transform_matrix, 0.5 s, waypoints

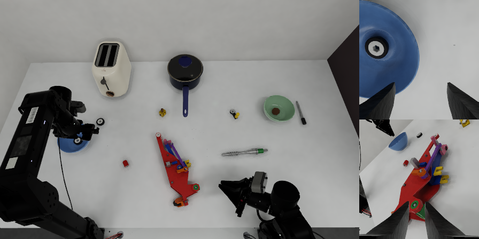R 157 -136 114, 42 86 -28, 64 -50 -58, 17. L 327 363 107, -2 0 -100, -12 -99 0, 49. Camera 56 -1 805, 44 1 -90, 0 -100 -1
right matrix: 0.643 0.640 0.421 0.157 -0.066 -0.501 0.863 -0.136 0.763 -0.583 -0.280 0.114; gripper: 0.017
left matrix: 0.992 -0.120 -0.024 0.327 -0.120 -0.993 0.004 0.363 -0.025 -0.001 -1.000 0.107; gripper: 0.049

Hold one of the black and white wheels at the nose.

right matrix: 0.643 0.640 0.421 0.157 -0.067 -0.500 0.863 -0.136 0.763 -0.584 -0.279 0.114; gripper: 0.016
left matrix: 0.999 0.036 -0.011 0.348 0.036 -0.999 -0.006 0.424 -0.011 0.006 -1.000 0.063; gripper: 0.050
